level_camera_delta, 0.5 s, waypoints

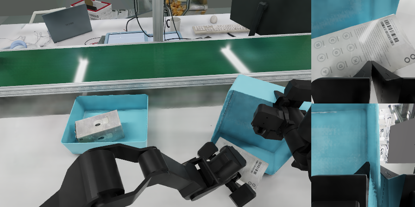R 324 407 381, 10 12 99, 7 -99 11, 2. L 228 618 260, 66 62 42, 50 5 -86, 0. Camera 715, -2 75 66, 100 3 0

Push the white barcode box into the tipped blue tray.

R499508499498500500498 L513499517499499499500
